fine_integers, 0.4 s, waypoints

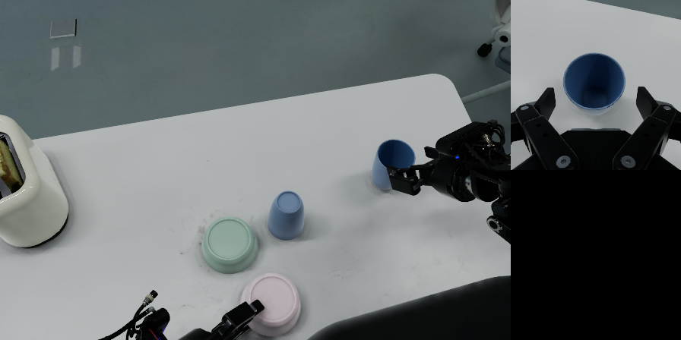R 459 -322 127, 68 18 -71, 26 -96 0, 87. L 252 31 40, 41 -74 -53, 25 -47 85, 65. Camera 87 60 914, 46 -10 -88, -21 -98 0
45854,-32219,12748,-27892,-3756,-11537,8665,25222,3138,3952,20793,5265,2993,6512

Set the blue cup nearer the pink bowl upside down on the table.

48617,-31456,9266,-27820,-3751,-11545,8736,23869,5550,5910,20717,5343,3062,6639
